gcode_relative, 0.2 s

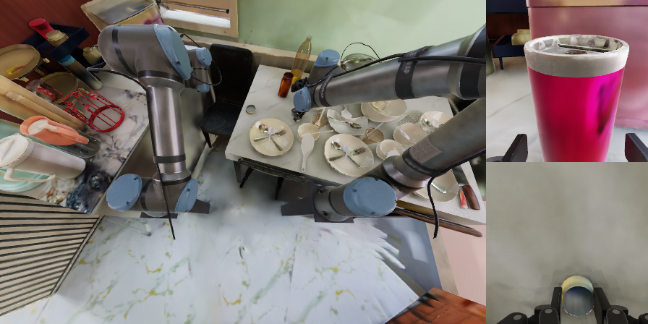R 467 -292 24, 0 0 -100, 50 -86 0, 31. L 781 482 137, 39 88 -27, 92 -40 2, 87. Camera -70 3 648, 38 2 -92, 2 -100 -1

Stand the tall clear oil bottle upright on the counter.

T1 G91 G1 X0.0 Y0.0 Z0.0 A0.0 B0.0 C0.0 S17.5
T2 G91 G1 X-3.1 Y-6.0 Z5.9 A0.0 B0.0 C0.0 S87.6
